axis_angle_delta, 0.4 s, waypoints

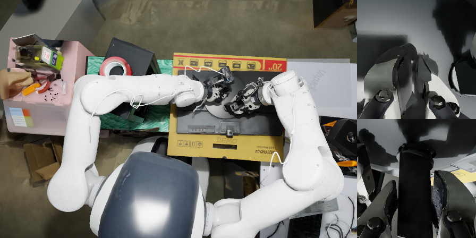R 403 -218 209, -24 48 -84, -71 -68 -19, 31. L 448 -173 184, 27 -72 -64, -82 -52 25, 0. Camera 236 -35 1182, 5 3 -100, 25 -97 -2

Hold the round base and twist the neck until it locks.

right position: -0.1 -0.2 -0.9; rotation: -0.67 0.74 0.09 0.6; gripper: 0.0
left position: -0.1 0.0 -0.5; rotation: 0.29 -0.08 -0.95 0.2
